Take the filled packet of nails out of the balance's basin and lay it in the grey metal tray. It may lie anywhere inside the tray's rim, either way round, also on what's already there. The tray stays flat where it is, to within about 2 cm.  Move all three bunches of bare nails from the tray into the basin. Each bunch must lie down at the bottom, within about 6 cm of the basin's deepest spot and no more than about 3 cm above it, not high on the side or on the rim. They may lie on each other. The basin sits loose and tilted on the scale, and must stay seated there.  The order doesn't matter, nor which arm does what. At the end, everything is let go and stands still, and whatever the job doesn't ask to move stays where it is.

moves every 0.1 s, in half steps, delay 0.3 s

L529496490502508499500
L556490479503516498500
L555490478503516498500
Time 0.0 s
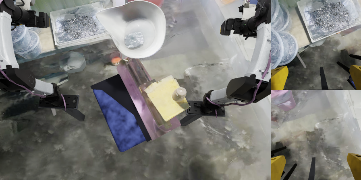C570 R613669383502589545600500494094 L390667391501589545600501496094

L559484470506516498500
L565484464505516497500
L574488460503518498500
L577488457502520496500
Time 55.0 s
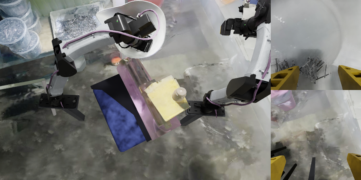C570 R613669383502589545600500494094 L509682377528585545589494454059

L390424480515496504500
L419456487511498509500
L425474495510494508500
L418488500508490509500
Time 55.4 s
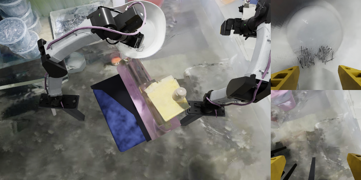C570 R613669383502589545600500494094 L499669375530582548589495454059

L399488501507486507500
L421472505509488499500
L421472512509484496500
L419486516508482497500
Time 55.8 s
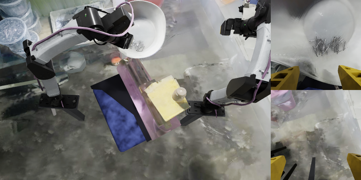C570 R613669383502589545600500494094 L485666372525582551590500456059

L407502519506478501500
L429496516506482498500
L433496519505480497500
L432504524504478495500
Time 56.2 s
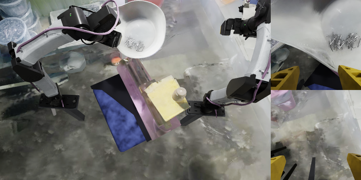C570 R613669383502589545600500494094 L473665373521582553593500463059

L419520530502474499500
L437510521502482499500
L447512521501482497500
L449520527499482496500
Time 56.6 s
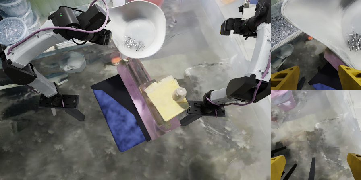C570 R613669383502589545600500494094 L461668377514582555597501474059

L436536534496476498500
L452524522498482497500
L460524522497484495500
L459528525497484495500
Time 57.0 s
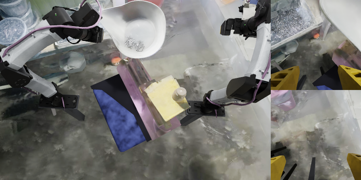C570 R613669383502589545600500494094 L451673381507584555599501486059

L444540535495478496500
L461526524496484498500
L464526525497486495500
L462528530497486495500
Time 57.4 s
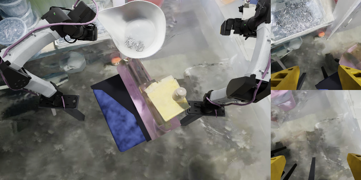C570 R613669383502589545600500494094 L443680386500586552600501498059

L448544537493482497500
L462530526496488498500
L469532528496494498500
L466540535494494499500
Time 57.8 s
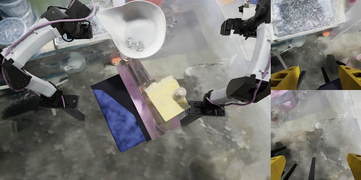C570 R613669383502589545600500494094 L435686392495588548599500510059

L454552546491490501500
L467542534492494503500
L473542535494498502500
L470542537496500501500
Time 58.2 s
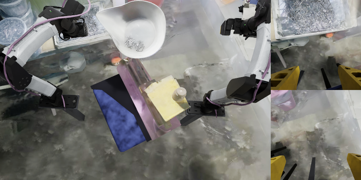C570 R613669383502589545600500494094 L427692397492589545598499520059

L456550549493496500500
L467542537494498502500
L474542540493502500500
L470542542494502499500
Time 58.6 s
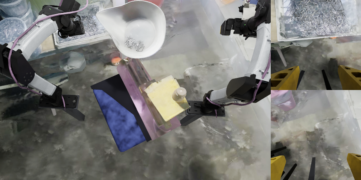C570 R613669383502589545600500494094 L421699403489590541597499526059

L460550551494500499500
L469540540
L475538541496504501500
L473540545494504499500
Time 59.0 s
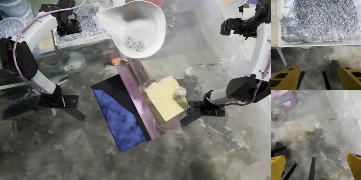C570 R613669383502589545600500494094 L414706409488592537595500531059

L463548552494502499500
L458546560494500499500
L465534560
L473522557501504497500
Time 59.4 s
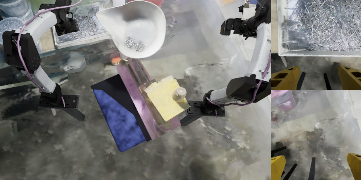C570 R613669383502589545600500494094 L408714415487593533594501533059

L479518548
L482516538502504499500
L488514532500504500500
L490510528
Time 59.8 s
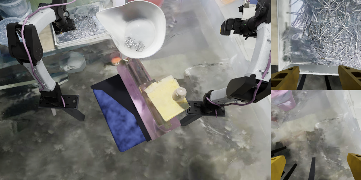C570 R613669383502589545600500494094 L401722423487595530593501536059

L492506524
L493504522
L493504519500504500500
L492506520
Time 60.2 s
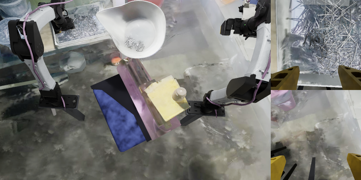C570 R613669383502589545600500494094 L399725427488595529593501537059

L492508520497504499500
L494506516
L497502514
L502500506
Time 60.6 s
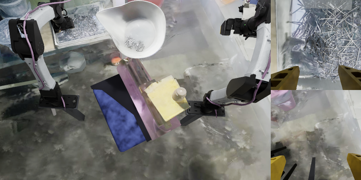C570 R613669383502589545600500494094 L397726428488595529593500537059

L502498506
L501498504
L501500504
hold
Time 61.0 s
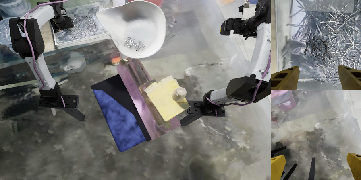C570 R613669383502589545600500494094 L396727430488595529593500537059

hold
hold
hold
hold
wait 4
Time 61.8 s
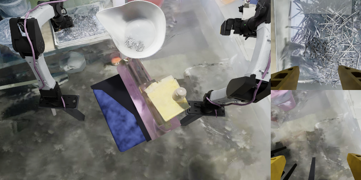C570 R613669383502589545600500494094 L397726431489595530593500536059

hold
hold
hold
L500518507500494500509
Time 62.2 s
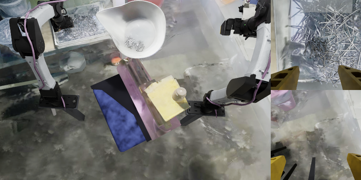C570 R613669383502589545600500494094 L396727430489595529594501535059

L497536514500490500509
L497534514502490499505
L496534515504490499500
L494526516507492500500
L494530516506492501500
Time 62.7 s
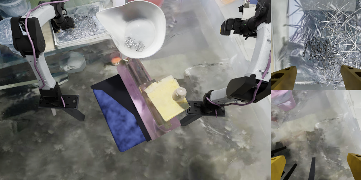C570 R613669383502589545600500494094 L396730431489596526593501536067

L494538509504492502500
L495536503501494502500
L494530502501494502500
L494526502501494502500
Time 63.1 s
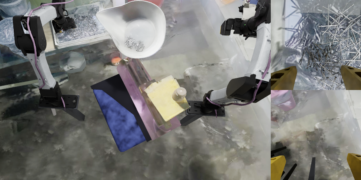C570 R613669383502589545600500494094 L396734433489595528593500538067

L493526500501494502500
L493528497
L493524497
L494520494
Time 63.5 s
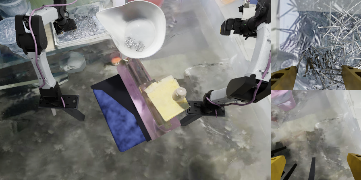C570 R613669383502589545600500494094 L396737434488595528592500538067

L496520493
L494520492
L495520489
L495520489
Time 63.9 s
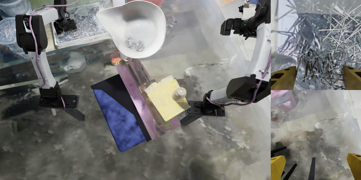C570 R613669383502589545600500494094 L396738435488595529592500538067

L495520489
L495520489
L495520489
L495520489
L495520489
L497520488
L499518484
L500518483
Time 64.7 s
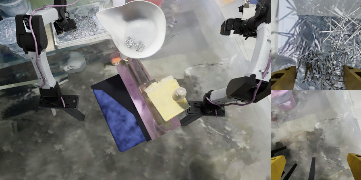C570 R613669383502589545600500494094 L396738436488595530592500539067

L500518483494498499500
L500518483494498499500
L502516482493500500460
L507512481492500498460
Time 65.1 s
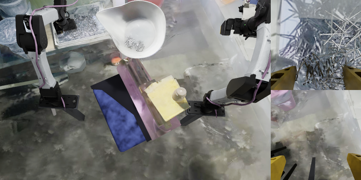C570 R613669383502589545600500494094 L395738436487594531592500540067

L508510483492500498460
L509512482492500498471
L507512481492500498481
L508512483492500498482
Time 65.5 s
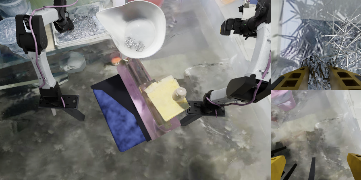C570 R613669383502589545600500494094 L395738436486594532591500540024

L509512482492500498481
L509512482492500498490
L508512483492502498490
L507512481492502498490
L508512483492502498490
L509512482492502498490
L509512482492502498490
L508512483492502498490
L508512483492502498490
L508480476492502498490
L509448470492502498490
L518410459493502497490
L525374452497504499490
L546350443507508500490
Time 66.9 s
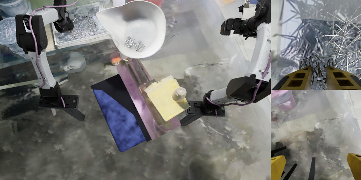C570 R613669383502589545600500494094 L395738436486594531591500541020

L541370465514508500490
L554378451514510500490
L552412441510508501490
L553426425507508503490
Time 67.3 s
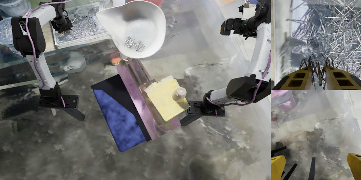C570 R613669383502589545600500494094 L397727428487596526592502539020

L556426426509508503490
L537436448509506503490
L545426441512506504490
L556420426515508504490
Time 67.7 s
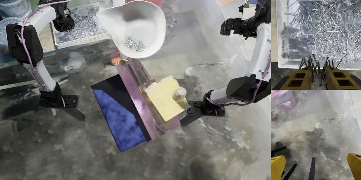C570 R613669383502589545600500494094 L406716420489595531594500534020

L571406409516512506490
L582394404519518504490
L576394408519518504490
L571398411519518504490
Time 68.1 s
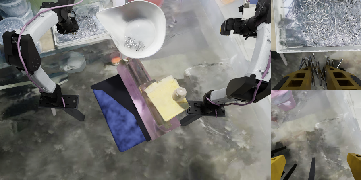C570 R613669383502589545600500494094 L415708411489593535596501528020

L571394419520522501490
L574384424523526499490
L573378429525528498490
L573376429525532498490
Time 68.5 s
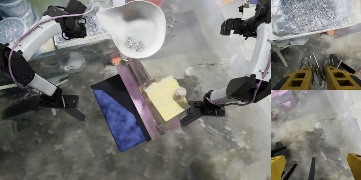C570 R613669383502589545600500494094 L431696397494591542599501513020

L572382432525532498490
L573388434523534499490
L568408447520530501490
L562430460516524502490
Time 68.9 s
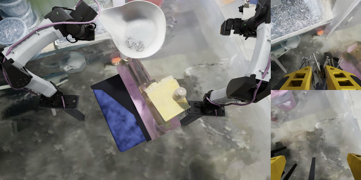C570 R613669383502589545600500494094 L447681386505586550600499493020

L559448470512522504490
L535460481509514503490
L542460484510514501490
L552462484510518501490
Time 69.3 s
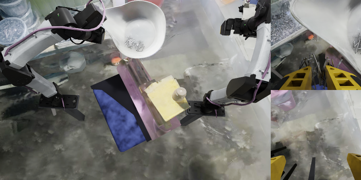C570 R613669383502589545600500494094 L462668377516582555597498474020

L571460484510522501490
L554466488507518500490
L553476493506516501490
L557484495504516499490
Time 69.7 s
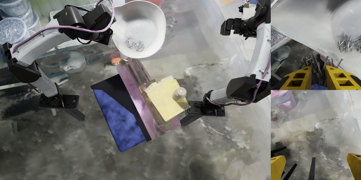C570 R613669383502589545600500494094 L471666375520582554594500467020

L574486496502520499490
L558488492502518499490
L558502492500518500490
L555510496497516499490
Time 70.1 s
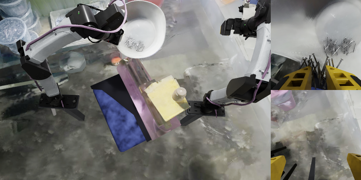C570 R613669383502589545600500494094 L482665375522582553592501460020

L559512499499516498490
L557524502498514497490
L547526505498512497490
L542518505498508494490
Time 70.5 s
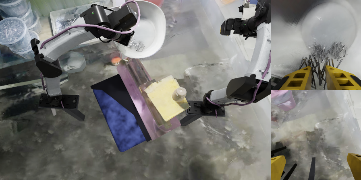C570 R613669383502589545600500494094 L492669377524583550589502455020

L533506502501508494490
L527506504501506494490
L522502504501506494490
L519500507502504492490
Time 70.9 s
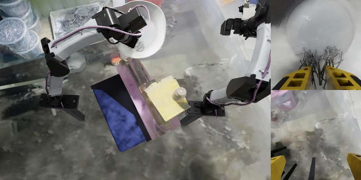C570 R613669383502589545600500494094 L498676378523585547587503451020

L517506508501504494490
L514506507
L514502507
L513502505501502494490
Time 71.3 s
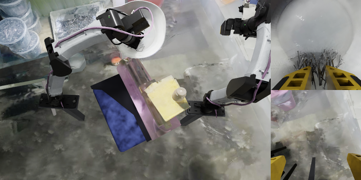C570 R613669383502589545600500494094 L501679378524586546587502451020

L512504507
L512502507
L509498503
L509492503
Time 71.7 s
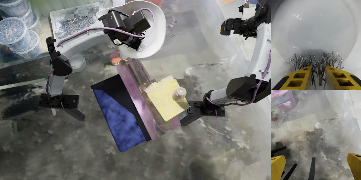C570 R613669383502589545600500494094 L502682379524586545587502451020

L508488502
L507488500
L506488501
L506488501
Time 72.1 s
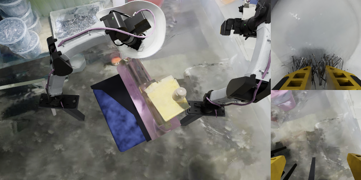C570 R613669383502589545600500494094 L502683380524586545587502451020

L504488499
L504488499
L504488499
L506486501
L506484501
L504486499
